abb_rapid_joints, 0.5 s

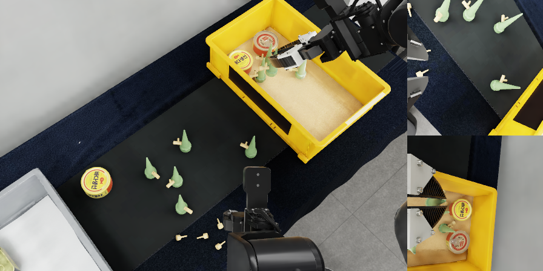R joints -22 -48 17 -88 -58 56 -4, 599 -358 165, 59 14 -79, 15 -99 -7, 13. L joints 2 1 -38 -108 -20 73 -13, 358 -33 112, 42 -26 -87, -63 -78 -7, 25. Camera 172 233 1117, 35 -29 -89, -64 -77 0
T_ROB_R: MoveAbsJ [-22.4,-47.6,17.3,-88.5,-58.0,56.4,-4.2], vmax, fine, tool0;
T_ROB_R: g_MoveTo 13.1;
T_ROB_L: MoveAbsJ [2.3,0.9,-38.1,-108.0,-19.9,72.7,-13.2], vmax, fine, tool0;
T_ROB_L: g_MoveTo 24.9;

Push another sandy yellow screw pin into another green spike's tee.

T_ROB_R: MoveAbsJ [-21.2,-40.7,20.6,-76.1,-46.8,45.7,1.5], vmax, fine, tool0;
T_ROB_R: g_MoveTo 0.0;
T_ROB_L: MoveAbsJ [2.3,0.6,-35.0,-93.9,35.4,55.1,44.7], vmax, fine, tool0;
T_ROB_L: g_MoveTo 24.5;
